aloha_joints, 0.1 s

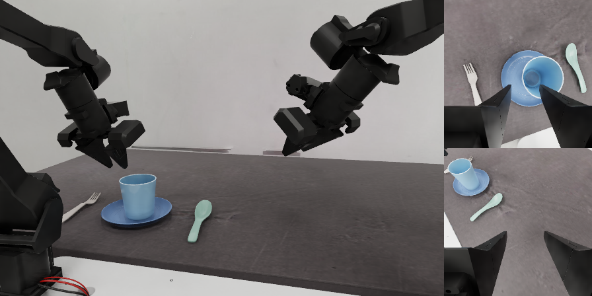R joints 40 71 57 -37 -7 -10, 245 -75 167, 40 50 -77, 79 -62 1, 52. L joints 6 59 47 -56 13 17, 228 291 123, 39 -19 -90, -26 -96 8, 39. Camera -333 -52 289, 96 20 -21, 20 -98 0
[0.104, 1.028, 0.825, -0.977, 0.228, 0.305, 0.45, 0.691, 1.237, 0.989, -0.638, -0.131, -0.173, 0.61]

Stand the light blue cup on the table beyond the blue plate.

[0.088, 1.054, 0.782, -0.905, 0.219, 0.288, 0.45, 0.691, 1.237, 0.989, -0.638, -0.131, -0.173, 0.60]
